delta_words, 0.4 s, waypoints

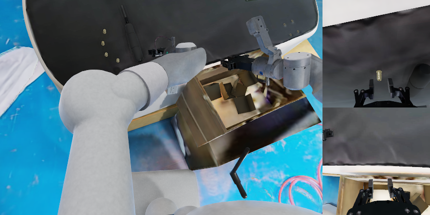R 351 580 420, -29 75 59, 88 -3 48, 28. L 105 672 499, -20 75 63, -96 -2 -28, 28. Camera 1486, 16 92 35, 99 -17 0

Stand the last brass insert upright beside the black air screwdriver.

R right 0 open 1 L right 3 up 47 near 8 tipaway 0 open 1
